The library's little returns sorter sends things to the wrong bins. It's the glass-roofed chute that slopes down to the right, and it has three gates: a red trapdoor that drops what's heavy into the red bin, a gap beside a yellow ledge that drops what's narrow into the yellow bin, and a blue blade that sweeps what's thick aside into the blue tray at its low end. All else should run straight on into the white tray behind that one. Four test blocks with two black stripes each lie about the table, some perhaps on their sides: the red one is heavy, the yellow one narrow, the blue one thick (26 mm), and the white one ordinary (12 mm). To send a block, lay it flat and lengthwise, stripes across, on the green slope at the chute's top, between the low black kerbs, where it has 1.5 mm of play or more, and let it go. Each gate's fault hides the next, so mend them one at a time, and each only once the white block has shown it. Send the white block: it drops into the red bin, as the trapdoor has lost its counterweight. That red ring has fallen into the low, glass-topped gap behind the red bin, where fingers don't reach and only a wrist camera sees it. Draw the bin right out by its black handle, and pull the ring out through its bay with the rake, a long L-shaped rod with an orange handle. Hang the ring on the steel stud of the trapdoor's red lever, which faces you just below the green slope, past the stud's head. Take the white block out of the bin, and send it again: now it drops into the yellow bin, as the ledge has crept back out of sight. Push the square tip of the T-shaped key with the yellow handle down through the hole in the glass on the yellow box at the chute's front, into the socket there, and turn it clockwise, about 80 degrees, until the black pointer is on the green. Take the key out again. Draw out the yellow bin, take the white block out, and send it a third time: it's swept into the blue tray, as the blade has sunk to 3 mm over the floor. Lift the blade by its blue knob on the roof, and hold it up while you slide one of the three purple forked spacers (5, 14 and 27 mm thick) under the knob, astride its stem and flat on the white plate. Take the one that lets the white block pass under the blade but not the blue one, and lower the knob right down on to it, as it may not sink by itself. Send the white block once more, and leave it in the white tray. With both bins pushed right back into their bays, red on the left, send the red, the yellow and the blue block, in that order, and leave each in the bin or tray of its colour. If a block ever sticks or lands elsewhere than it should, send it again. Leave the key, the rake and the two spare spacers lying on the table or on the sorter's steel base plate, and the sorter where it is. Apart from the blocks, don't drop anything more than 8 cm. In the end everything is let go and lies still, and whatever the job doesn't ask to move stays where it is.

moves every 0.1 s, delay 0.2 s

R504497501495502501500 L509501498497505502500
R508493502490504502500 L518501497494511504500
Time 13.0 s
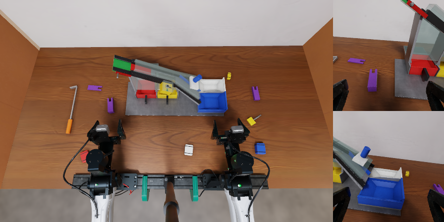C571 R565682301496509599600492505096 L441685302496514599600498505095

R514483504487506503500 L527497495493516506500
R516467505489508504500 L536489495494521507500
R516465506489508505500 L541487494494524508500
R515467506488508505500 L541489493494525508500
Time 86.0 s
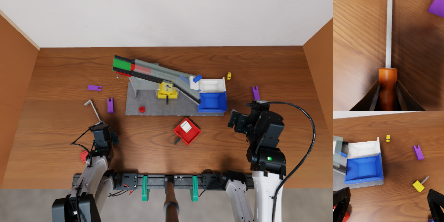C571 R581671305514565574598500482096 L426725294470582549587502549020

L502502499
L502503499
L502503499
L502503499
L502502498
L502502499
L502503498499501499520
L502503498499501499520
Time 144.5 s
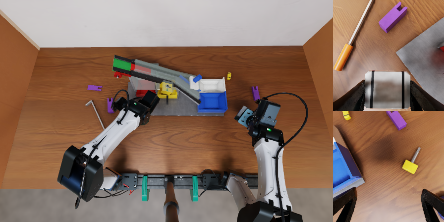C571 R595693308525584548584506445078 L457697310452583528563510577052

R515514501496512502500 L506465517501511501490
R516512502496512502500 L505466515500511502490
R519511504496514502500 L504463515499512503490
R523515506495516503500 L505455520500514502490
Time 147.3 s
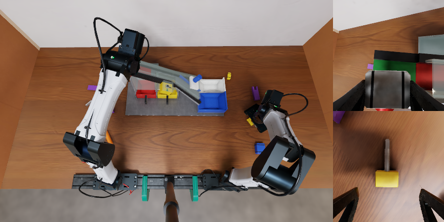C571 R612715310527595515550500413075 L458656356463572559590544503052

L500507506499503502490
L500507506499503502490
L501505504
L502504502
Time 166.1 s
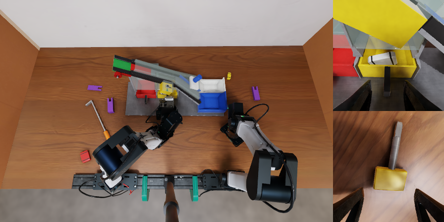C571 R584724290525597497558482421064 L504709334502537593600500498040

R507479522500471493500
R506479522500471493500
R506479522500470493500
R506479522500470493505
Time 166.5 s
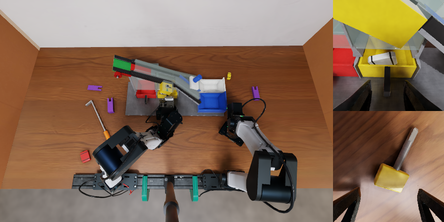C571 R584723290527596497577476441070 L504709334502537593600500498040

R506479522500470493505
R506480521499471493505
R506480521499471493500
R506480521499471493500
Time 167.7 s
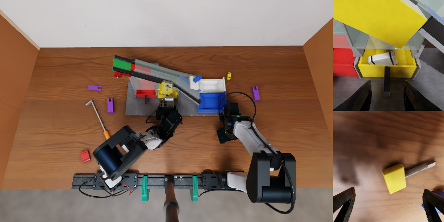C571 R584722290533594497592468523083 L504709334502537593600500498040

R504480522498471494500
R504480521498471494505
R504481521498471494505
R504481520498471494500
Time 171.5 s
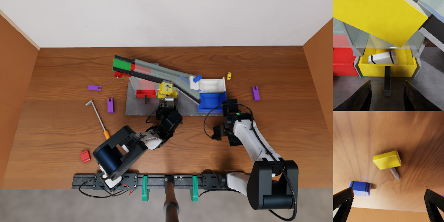C571 R587713293545589501492502600088 L504709334501538593600501498040

R515493488502516500500 L542488480497515500506
R516492486502518500500 L546487477496517500500
R516491486502518499500 L549484476496517500506
R515492485501518499500 L549482476496517499506
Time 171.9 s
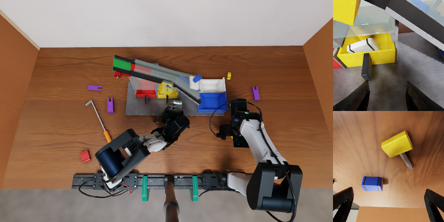C571 R594710289545589493512502599088 L514712328509546588599508485045

R515492484501518499500 L549482475496517499500
R511494489502513500500 L536483482497513497500
R511494488502513500500 L536484482497513497506
R511493484501514500500 L539486480496514499506
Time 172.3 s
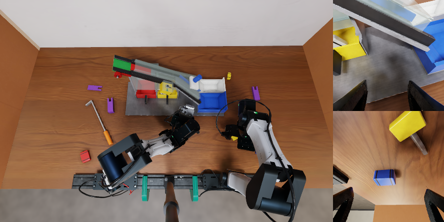C571 R598707284543589485528502596088 L526711321520553583595511470050

R513492481501516500500 L547486475496516499500
R508495488502512500500 L537487480497513498500
R508495486502512500500 L535494480496513500506
R509494481501514500500 L536501479495514503506
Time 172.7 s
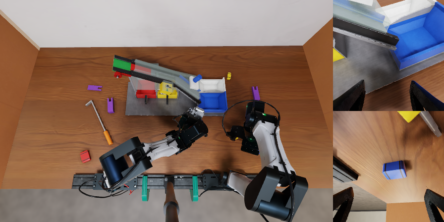C571 R602705279541589480541501591088 L537708316530556577590510458055

R511493477501517500500 L545501475494517502500
R511492476501517500500 L548504473493519503505
R511492475501518500500 L548505473493519503505
R510492475501517500500 L547505474493518503500
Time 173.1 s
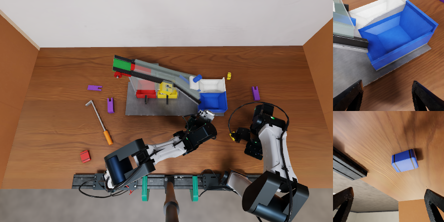C571 R605702273538589475553501584088 L547708311537561570584510447061

R510492473501517500500 L547506474493519503500
R509492470501517500500 L548506474492519503500
R508493471501516500500 L546506475493519502500
R508493469501516500500 L546507474492520502500
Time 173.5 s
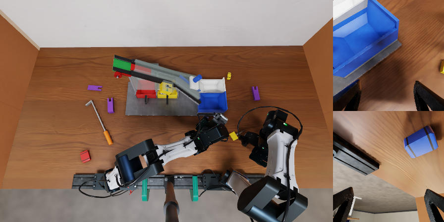C571 R609699263533589468568501573088 L561710305544568559574509434065

R508493466500517501500 L546508473492521503500
R506493468499515501500 L543507474493519502500
R506493468499513501500 L539507474493518502500
R506493469500512501500 L534506475494517502500
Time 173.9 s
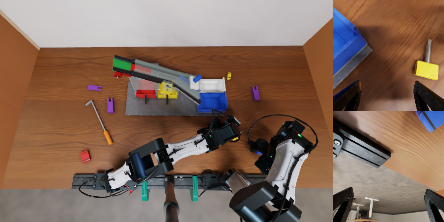C571 R612697253527589463582499558088 L574712301550574546562507422065

R506493471500511501500 L530505477494515501500
R504494478499508502500 L524504480495513500500
R503496482499506502500 L517503483496509500500
R502497484499505502500 L511502485498507500500
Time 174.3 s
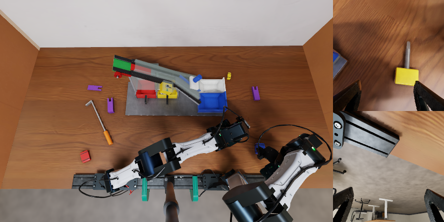C571 R614694243521589460590498544088 L583714297552577536552504415065

R502498486499504501500 L507502487498505499500
R502498488499504501500 L506502488499504499500
R502497489499503501500 L506502488499504500500
R502498490499503501500 L505502489499504500500
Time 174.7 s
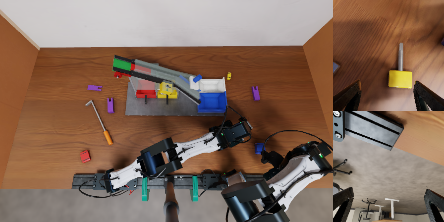C571 R615693238518589458592499538088 L585714296553578533549503413065

R501498490499503501500 L505501490499503499500
R501498490500504501500 L503501495
R501499492 L501501498
R500500496
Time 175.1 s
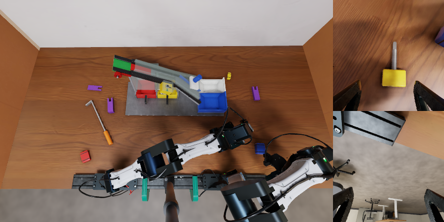C571 R615692235516589458594500535088 L586715293554578531547502412065

hold
L499502500
L499502500
L499502500
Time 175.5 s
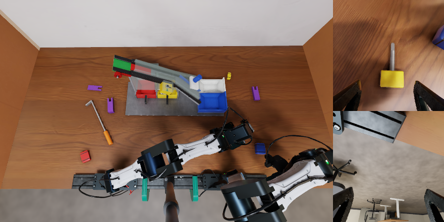C571 R616692234515589457595500533088 L586714293555578530546502411065

L499502500
L499502500
L499502500
L499502500
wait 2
L502510499500501501500
L505517498
L504517498
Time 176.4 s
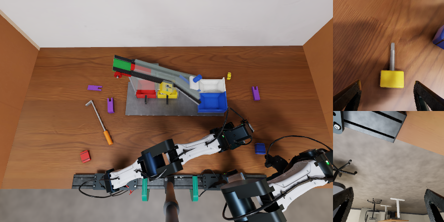C571 R616692233515589457595500532088 L586715293555578530546502411065

L506513498500502501500
L508506499
L509503500
L510500500500502497500
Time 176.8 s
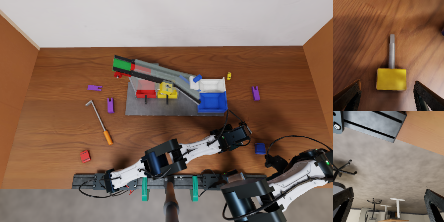C571 R616692233515589457595500532088 L586723292553580529545502411065

L510495500500502497500
L510495501501501497500
L510496502501501497500
L510498502
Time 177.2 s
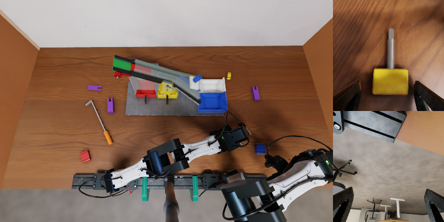C571 R616692233515589457595500532088 L587726292553580528545502411065

L509499502
L507499501
L505499501
L504499500
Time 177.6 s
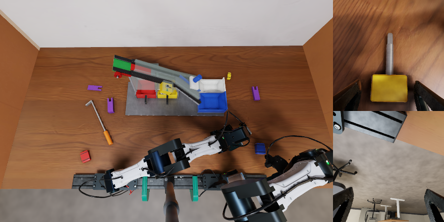C571 R616692233515589457595500532088 L588726292554579528545501411065

L504499500
L504499500
L503499500
L502499500
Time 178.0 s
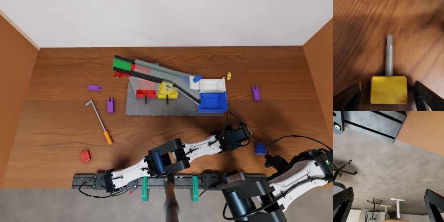C571 R616692234515589457595500532088 L589726293555579528545501411065

hold
hold
hold
hold
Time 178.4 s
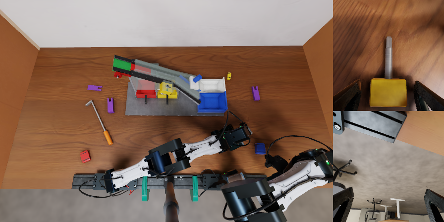C571 R616692234515589457595500532088 L590726293555579528544502410065

L500499500500500500460
L500499500500500500460
L500499500500500500460
L499499501500500500462
L499499501500500500462
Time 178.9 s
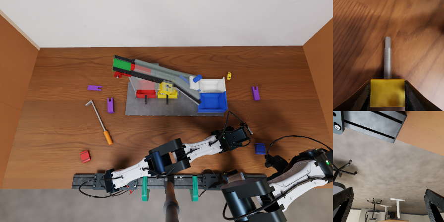C571 R616692234515589457595500532088 L590726292555579528544501410040

L499499501500500500462
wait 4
L499488500
L498476500
L497472503500506500490
L498469506501511498490
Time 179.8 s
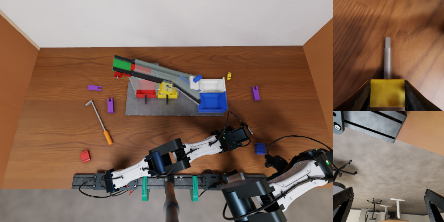C571 R616692234515589457595500532088 L590726292554579528544502410040

L500474509501517496490
L500478514501521495490
L500483514501519495490
L501487512501516495490
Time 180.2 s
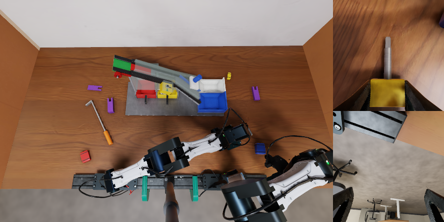C571 R616692234515589457595500532088 L588726292554581522535502406040

L503489507501513496490
L504490503501509496490
L505493504501505496490
L503498505501502497490
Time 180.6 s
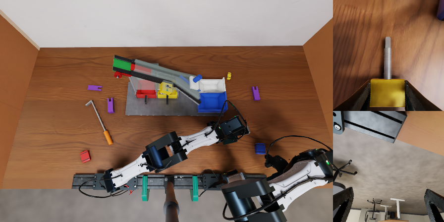C571 R616692234515589457595500532088 L587725295558581511518501402040

L502501507
L501505507
L499506506
L499504506
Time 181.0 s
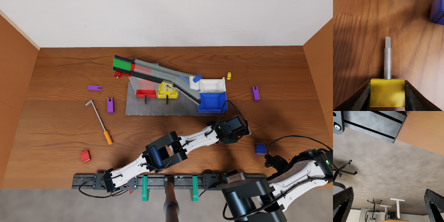C571 R616692234515589457595500532088 L588725294560579510515502401040

L499501506
L499500506
L499500506
L499500506
L498501505
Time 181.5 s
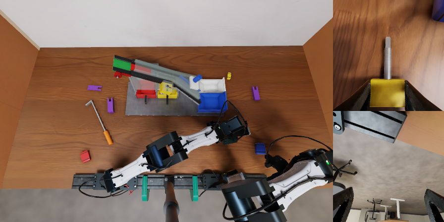C571 R616692234515589457595500532088 L588726294560579510515502401039

L498501503
L498502501
L499502499
L499502499
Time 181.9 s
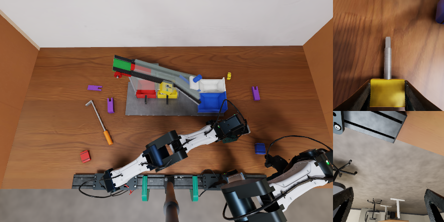C571 R616692234515589457595500532088 L588725296561578511515501401039

L499502499
L499502499
L499502500
L499502500
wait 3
L500500500500501500520
L500500500500501500520
L500500500500501500517
hold
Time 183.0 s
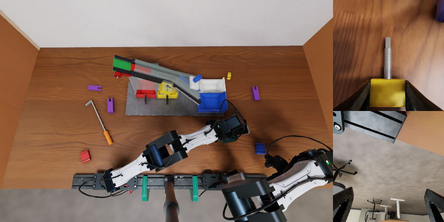C571 R616692234515589457595500532088 L588726296561579510515501401049

hold
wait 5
R497503514500494500500 L494488500500499500500
R495506527500488500500 L487477500
R492510537500484500500 L476467500500497500500
